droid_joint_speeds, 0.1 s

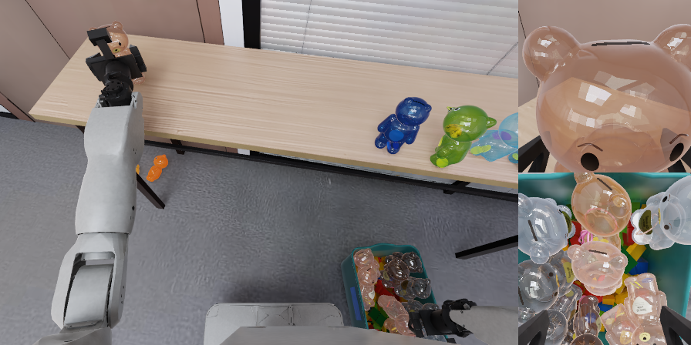R joints -13 -71 89 87 86 22 16, 118 -479 361, -14 1 -99, -4 100 1, 89. L joints 21 20 0 -79 21 15 -17, 802 457 846, 94 34 -9, 34 -94 0, 86. Torso joints -453. Base. Camera 159 58 1321, 48 0 -88, 0 -100 0

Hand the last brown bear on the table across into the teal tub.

[-0.06, -0.43, -0.11, 0.64, -0.51, 0.17, 0.29, 0.00, 0.00, 0.00, 0.00, -0.01, -0.01, -0.03, 0.01, 0.25, 0.000, 0.000, 0.000, 0.00]
